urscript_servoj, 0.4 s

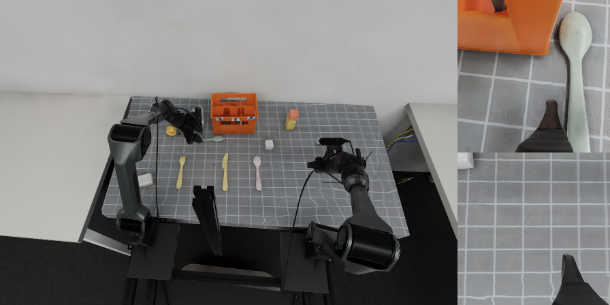R joints -11 66 -36 8 39 -18, 252 -324 139, 42 1 -91, 5 -100 1, 34. L joints -5 122 -78 -39 50 99, 411 155 40, 7 -49 -87, -99 -15 1, 48. Camera -165 -7 941, 49 3 -87, 7 -100 1
servoj([-0.1840, 1.1470, -0.6234, 0.1401, 0.6756, -0.3195]) # right
rq_move(169) # right
servoj([-0.0938, 2.1338, -1.3642, -0.6885, 0.8696, 1.7255]) # left
rq_move(132) # left

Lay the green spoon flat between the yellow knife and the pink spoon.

rq_move(170) # right
servoj([-0.0930, 2.1800, -1.3289, -0.7476, 0.8025, 1.7963]) # left
rq_move(129) # left
